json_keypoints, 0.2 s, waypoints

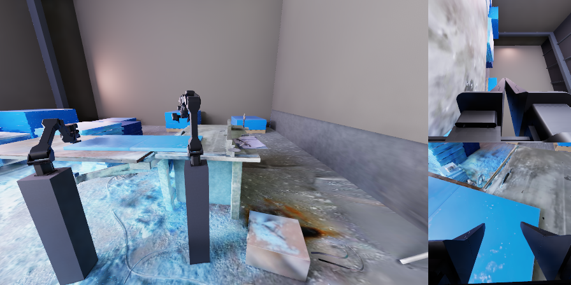R 439 -313 199, 70 15 -70, 21 -98 0, 65. L 643 655 93, 91 42 2, -2 -2 100, 0. Camera -842 -387 378, 95 -14 -28, -15 -99 0
{"right": {"points": [355.1, -330.4, 282.6, 430.2, -271.0, 198.7, 447.6, -354.2, 198.5]}, "left": {"points": [534.1, 605.4, 90.3, 643.0, 655.3, 102.9, 643.3, 655.7, 82.9]}}

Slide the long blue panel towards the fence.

{"right": {"points": [355.1, -330.4, 282.6, 430.3, -271.1, 198.8, 447.7, -354.0, 198.6]}, "left": {"points": [537.0, 591.6, 90.9, 647.9, 637.1, 103.0, 648.1, 637.3, 83.0]}}
